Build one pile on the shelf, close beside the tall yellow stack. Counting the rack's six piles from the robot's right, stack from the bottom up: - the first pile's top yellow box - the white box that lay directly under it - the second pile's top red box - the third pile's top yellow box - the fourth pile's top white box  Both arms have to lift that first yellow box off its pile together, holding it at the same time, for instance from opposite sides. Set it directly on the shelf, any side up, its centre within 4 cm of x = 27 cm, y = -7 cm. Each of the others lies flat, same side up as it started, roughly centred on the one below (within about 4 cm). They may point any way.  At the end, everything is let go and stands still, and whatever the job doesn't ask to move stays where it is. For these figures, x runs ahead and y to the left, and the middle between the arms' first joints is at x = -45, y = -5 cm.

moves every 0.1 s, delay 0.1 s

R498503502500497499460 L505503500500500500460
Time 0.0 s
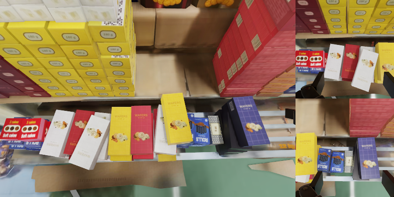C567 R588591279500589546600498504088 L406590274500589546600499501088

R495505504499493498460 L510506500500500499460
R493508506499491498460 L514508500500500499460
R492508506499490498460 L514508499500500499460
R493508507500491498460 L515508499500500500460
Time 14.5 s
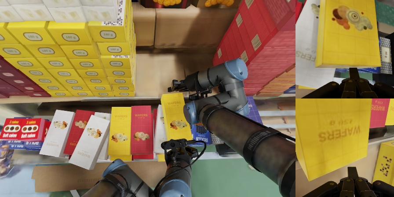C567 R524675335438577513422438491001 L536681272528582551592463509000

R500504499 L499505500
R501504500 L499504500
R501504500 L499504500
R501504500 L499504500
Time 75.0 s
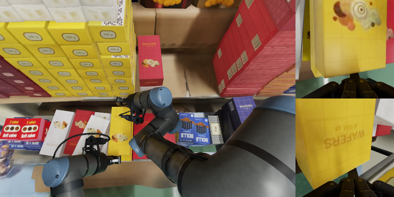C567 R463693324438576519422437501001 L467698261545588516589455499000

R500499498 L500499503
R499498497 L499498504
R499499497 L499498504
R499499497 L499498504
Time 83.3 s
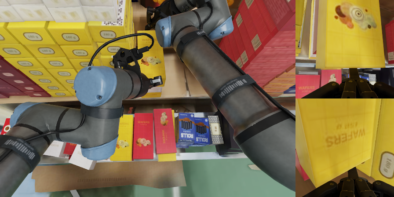C567 R498628383438577518422437498001 L503634321540580544589455502000

R504484500 L500501501501499500500
R504483500 L500501503
R503486500 L500501503
R502492500 L500501507503499500500
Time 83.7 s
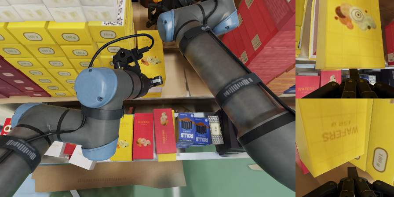C567 R499623383438577518422437498001 L503634321539580545589455502000

R501497500 L499501512506498500500
R501497500 L499501517508496500500
R501497500 L499502517507496500500
R501498500 L500502516506496500500
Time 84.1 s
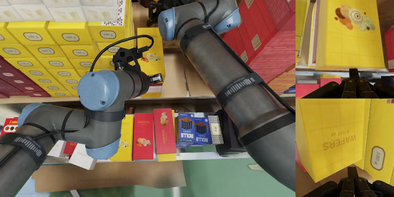C567 R499622383438577518422437498001 L503634326538576552589455502000

R501497500 L500503516506497500500
R501494494 L500498504504498500500
R501489488 L500492493
R501477470 L501479470
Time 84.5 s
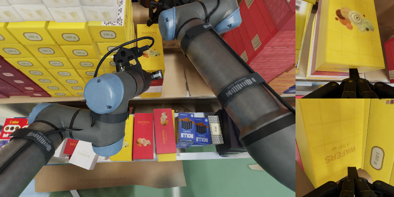C567 R500621382438577518422437498001 L503633329536573558589454502000

R501468457 L502469457
R501474466 L502475466
R500487485 L500489485
hold
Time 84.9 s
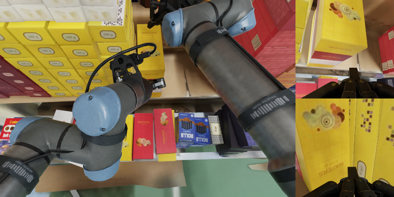C567 R500612371438576518422437498001 L504625318536573558589454502000

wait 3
L497502500499500501500
L490506501499500502500
L478513501498501505500
L464519501497502507500
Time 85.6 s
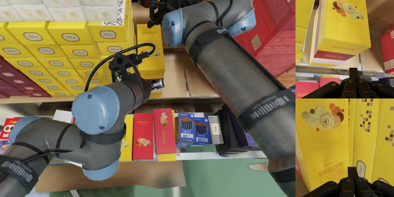C567 R500612371438576518422437498001 L501627318535574557590456502000

L453526498495502509500
L443532496493503510500
L437537491492504510500
L430540486490505511500
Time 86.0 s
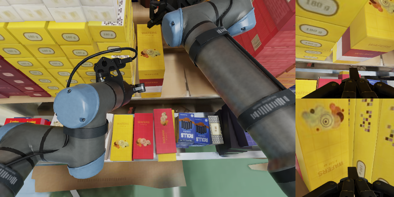C567 R500612371438576518422437498001 L484636317528581551594466502000

L427542479489506510500
L425544473488507509500
L427544466488507507500
L430544458487508505500
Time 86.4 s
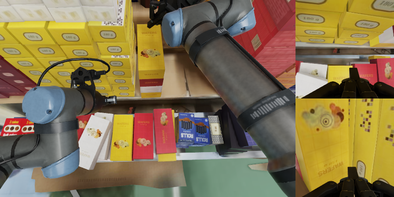C567 R500612371438576518422437498001 L458652310521590538598478498000

L435542452487509503500
L441540447487510500500
L450537444488510497500
L458534442489509495500
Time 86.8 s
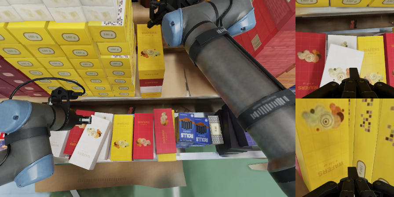C567 R500612371438576518422437498001 L435667293521596520598480490000

L467531442491509493500
L475527443493509492500
L483523446495509490500
L490519450496507489500
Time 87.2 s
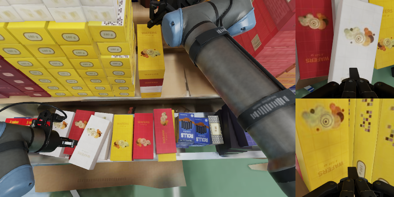C567 R500612371438576518422437498001 L423678272531595506594470482000

L495516455498506489500
L500513461499505489500
L503510467500505490500
L505507473501504491500
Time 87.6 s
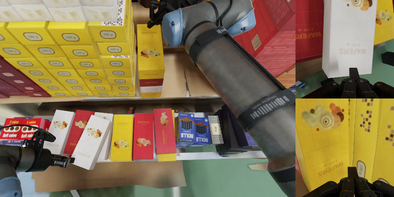C567 R500612371438576518422437498001 L421684256544590501587457476000

L505505479502503493500
L504503485502502495500
L503502492501501497500
L501501497
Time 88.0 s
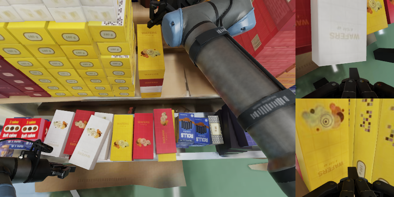C567 R500612371438576518422437498001 L423686249552586501582451472000

hold
hold
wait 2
R499500496
R495500484499499500500
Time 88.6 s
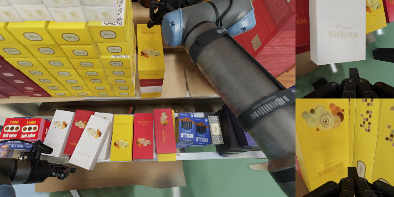C567 R500612371438576518422437498001 L423686248552585501582450472000

R490499466
R486497448499498501500
R486499434499499501500
R488502425498498500500
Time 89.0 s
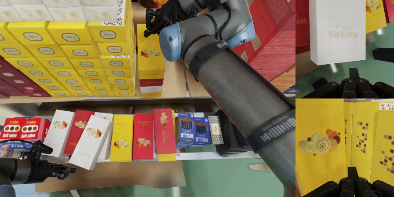C567 R496613358438577516422437498001 L423686248552585501582450472000

R491505419
R495508419498498500500
R499511422
R503512433498498500500
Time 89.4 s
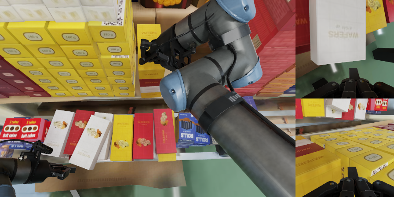C567 R493616329438577513422437498001 L423686249552585501582450472000

R504510447
R503505467
R501501485
R501499496
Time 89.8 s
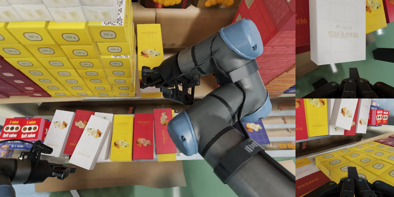C567 R493620312438577511422437498001 L423686249552585501582450472000

hold
hold
R500498500
R500498500
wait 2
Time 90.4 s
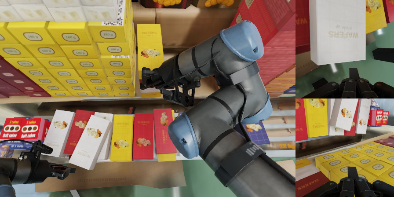C567 R493620311438577511422437498001 L423686249552585501582450472000

R496504502
R483518507499503499500
R464538513499506498500
R445558516499509497500
R433573515500511497500
R425583509500513497500
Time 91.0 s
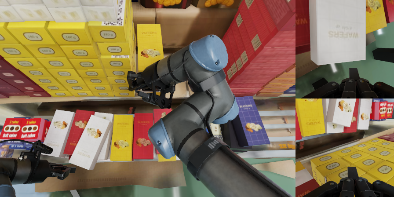C567 R480634316440579515421439504001 L423686249552585501582450472000

R423587501500514499500
R426586492500514500500
R435580485500513502500
R447570481500511502500
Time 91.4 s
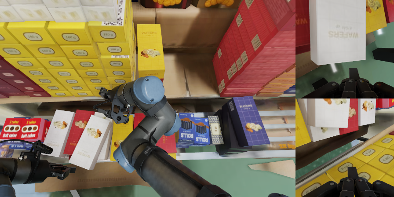C567 R453663316444579526422439518001 L423686249552585501582450472000

R461554482500509503500
R476536487500506502500
R490517493
R498506498
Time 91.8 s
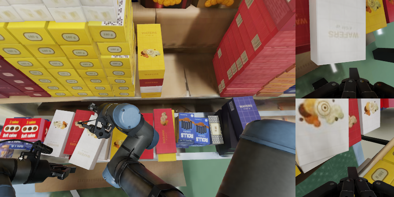C567 R439680311445577532427437525001 L423686249552585501582450472000

R500502499
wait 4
R500506500 L501504500
R500510500 L501509500
R500513500 L501513500
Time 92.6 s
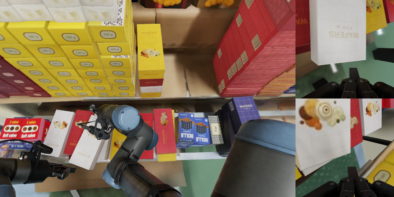C567 R439682311445577532427437526001 L423687249552585501582450472000

R500511499501499500500 L501514500
R500508499 L502510500
R500508499 L502509500
R501509500 L502508500
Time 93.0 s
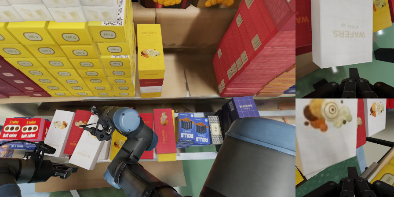C567 R439686311445577532426437525001 L423691249552585501582450472000

R501510500 L501509500
R501509501 L501509500
R500508501 L501508500
R500507501 L501508500
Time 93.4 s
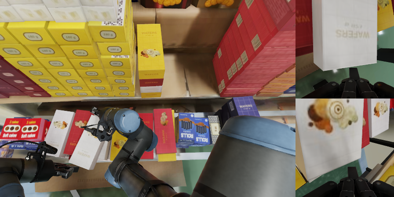C567 R439689311445577532426437525001 L423694249552585501582450472000

R500506500 L501506500
R500504500 L501505500
R500504500 L502504500
R500504500 L502504500
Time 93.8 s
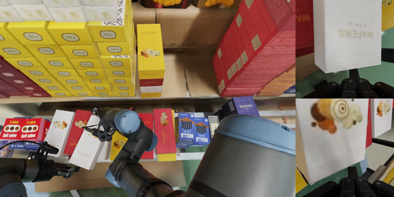C567 R439691311445577532426437525001 L423696249552585501582450472000

R500505500 L501504500
R500504500 L501504500
R500503500 L501504500
R500503501 L501504500
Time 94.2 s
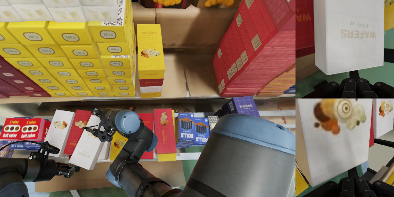C567 R439693311445577532426437525001 L423697249552585501582450472000

R500503501 L501504500
R500503501 L501503500
L501502499
R500500500 L501501500
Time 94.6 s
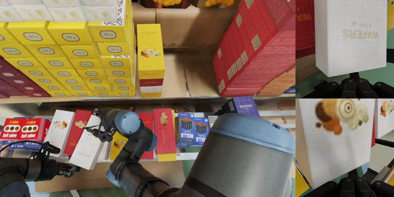C567 R439694311445577532426437525001 L423698249552585501582450472000

L502500501
R500499499 L502500502
L501499503
L501499502
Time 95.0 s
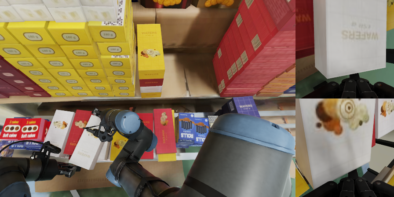C567 R439694311445577532426437525001 L423698250552585501582450472000

R499498498 L501499503
R499498497 L501499503
R498497496 L501499504
R498498496 L500499503
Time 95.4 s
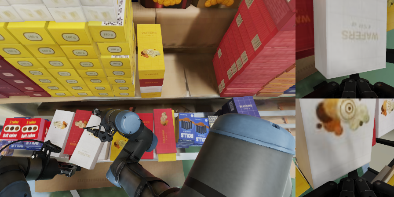C567 R440694311445577533426437525001 L424698250552585500582450472000

R497498495 L500499503
R497499495 L500499503
R497499495 L500499503
R497499495 L500499503
R497499495 L500499503
R497499495 L500499503
R497499495 L500499503
R497499495 L500499503
R499489497 L501489503
R501480498 L503480503
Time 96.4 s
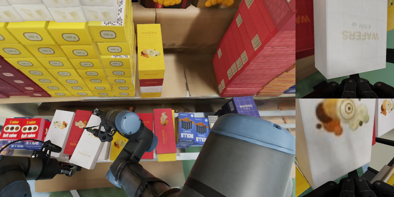C567 R440693311445577533426437525001 L424698250552585500582450472000

R510466501499498500500 L516466506502498499500
R519460503499496500500 L528460507503496499500
R527455505500494500500 L539455509503493499500
R529455505500494500500 L542455509503493500500
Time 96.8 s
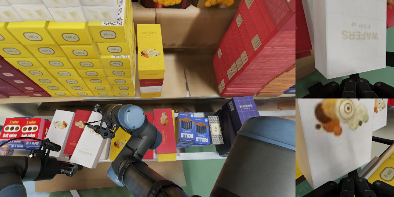C567 R445682312445577531426437523001 L430686251553585503582449474000

R531456505500494500500 L544456509503493500500
R531456505499494501500 L544455509504493500500
R531457505499493501500 L544455509503493499500
R531456505499493500500 L545455509503493499500
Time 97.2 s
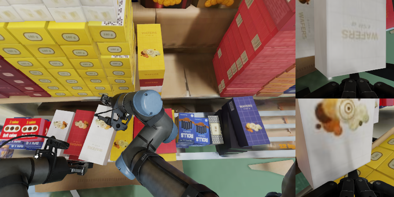C567 R456666315443577528424437518001 L446671253553584510584450480000

R531455505500493500500 L544455509503493500500
R531455505500494500500 L544455509504493500500
R531456505500494501500 L544455510503493500500
R530456505499494501500 L544455510503493499500
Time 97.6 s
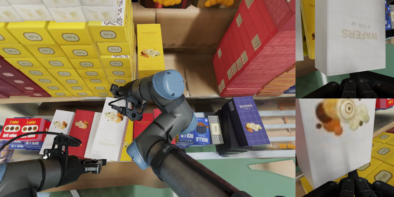C567 R468651318441577523423438513001 L462655256552584516585450486000

R530456505499494501500 L545454510503493500500
R530456505499494500500 L544454509504493500500
R531456505500494500500 L544454509504493500500
R531456504500493500500 L543455509504493500500
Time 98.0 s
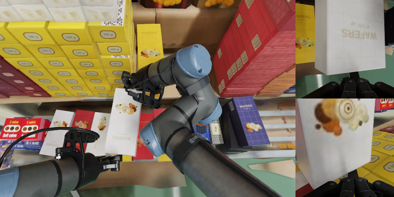C567 R479635320440578519422438508001 L478640258550583523586450492000

R531456508500494501500 L543455513503493500500
R530456511500494501500 L543456517503493500500
R528458519500495501500 L539458524502494500500
R526460524500494500500 L536460529503494500500
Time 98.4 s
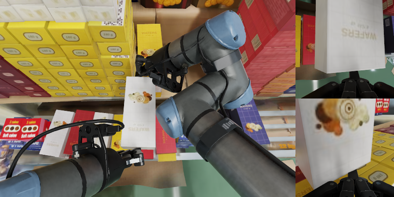C567 R490620324438577515422437502001 L494624262548582530587450498000

R520468523499495500500 L528467528502495500500
R516476518499496500500 L523474523502496500500
R508488509 L512486513
R503495503 L505493507
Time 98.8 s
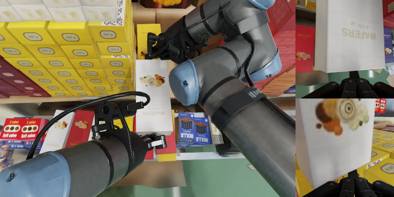C567 R498609332438577511422437498001 L504614271547582534586450502000

R499501498 L499498502
R499501498 L499498502
R499501498 L499498502
R499501498 L499498502
R499500498 L499498502
R499500498 L499498502
R499501504 L499498507
R499501510 L499498513502499500500
R499501515 L499498518
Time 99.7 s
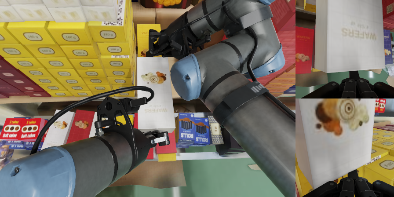C567 R498608334438577511422437498001 L504613272546582534587450502000

R499500510 L499499513
R499500510500501500500 L498499513
R499500511 L499499514
R499501516 L499498519502499500500
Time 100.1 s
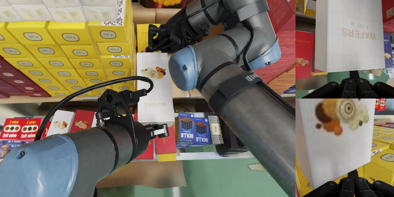C567 R498608338438577512422437498001 L504613277546581535586450502000

R499501516 L499498519
R499501515501500501500 L498498518
R500500515 L498499518
R500500512 L499498515502499500500
